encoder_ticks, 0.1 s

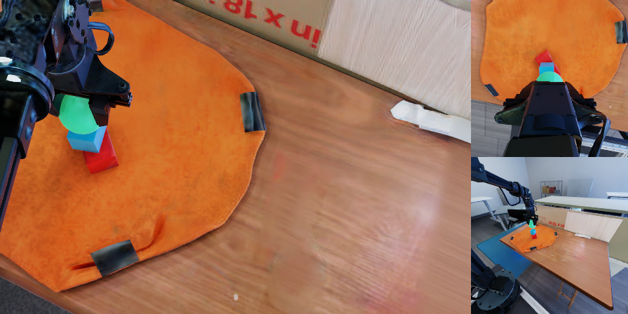R joints 23 6 10 1 74 7, 292 119 116, 0 2 -100, 26 -97 -2, 35. Camera 99 -131 743, 31 16 -94, 45 -89 0
2308,2111,2157,2054,2886,2128,35

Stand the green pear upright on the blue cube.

2322,2120,2163,2048,2874,2141,10
